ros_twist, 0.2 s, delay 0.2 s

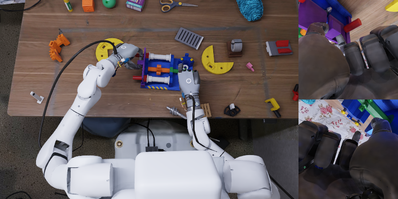R 478 -108 93, 65 -10 -76, -74 13 -66, 31, tips -58 -148 230, -56 -187 230, -25 -142 130, -7 -151 124, 12 -154 121. L 520 82 112, -2 -29 -96, 99 -11 1, 19, tips -51 151 225, -52 179 226, -20 146 129, -1 148 123, 18 153 118. Camera -14 54 1279, 29 -1 -96, -2 -100 0

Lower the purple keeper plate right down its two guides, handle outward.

right_twist: {linear: {x: 0.000, y: 0.000, z: 0.000}, angular: {x: 0.00, y: 0.00, z: 0.00}}
right_gripper: {position: 0.034}
right_thumb: {thumb_x: 0.000, thumb_y: 0.000, thumb_z: 0.000}
right_index: {index_x: 0.000, index_y: 0.000, index_z: 0.000}
right_middle: {middle_x: 0.000, middle_y: 0.000, middle_z: 0.000}
right_ring: {ring_x: 0.000, ring_y: 0.000, ring_z: 0.000}
right_little: {little_x: 0.000, little_y: 0.000, little_z: 0.000}
left_twist: {linear: {x: 0.000, y: -0.002, z: -0.019}, angular: {x: 0.00, y: 0.00, z: 0.00}}
left_gripper: {position: 0.000}
left_thumb: {thumb_x: 0.000, thumb_y: 0.000, thumb_z: 0.000}
left_index: {index_x: 0.000, index_y: 0.000, index_z: 0.000}
left_middle: {middle_x: 0.000, middle_y: 0.000, middle_z: 0.000}
left_ring: {ring_x: 0.000, ring_y: 0.000, ring_z: 0.000}
left_little: {little_x: 0.000, little_y: 0.000, little_z: 0.000}
